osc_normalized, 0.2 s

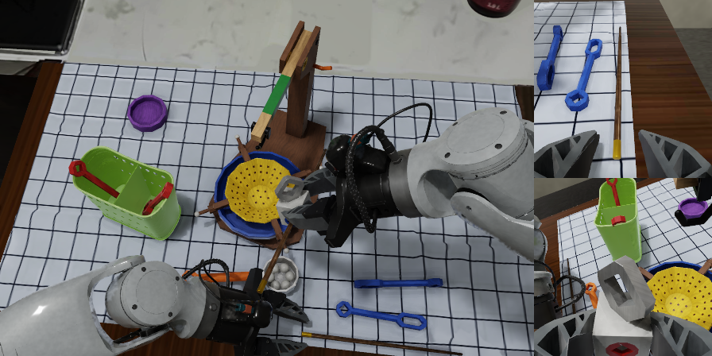R 327 -35 213, 9 73 -68, 92 -32 -23, 34. L 190 -55 39, -4 -83 -56, -100 5 0, 30. Camera 88 -12 806, 42 3 -91, 8 -100 0

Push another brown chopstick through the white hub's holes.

[0.006, -0.010, -0.014, 0.101, -0.079, 0.168, 1.00, 0.000, 0.000, 0.000, 0.000, 0.000, 0.000, 0.23]
